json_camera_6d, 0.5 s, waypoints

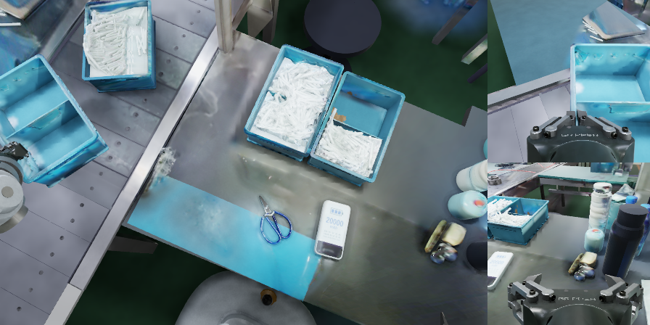R 469 324 757, 12 -65 75, 99 15 -2, 102. L -545 -41 838, -43 -35 84, 79 -59 16, 4. Camera 990, 0 -26 -97
{"right": {"position": [0.469, 0.324, 0.757], "rotation": [0.103, -0.741, -0.664, 0.988, 0.154, -0.019], "gripper": 0.102}, "left": {"position": [-0.545, -0.041, 0.838], "rotation": [-0.436, -0.731, -0.524, 0.793, -0.588, 0.160], "gripper": 0.004}}

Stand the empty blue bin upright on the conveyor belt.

{"right": {"position": [0.469, 0.324, 0.757], "rotation": [0.103, -0.741, -0.664, 0.988, 0.154, -0.019], "gripper": 0.102}, "left": {"position": [-0.560, -0.012, 0.932], "rotation": [-0.435, -0.726, -0.533, 0.789, -0.593, 0.163], "gripper": 0.000}}
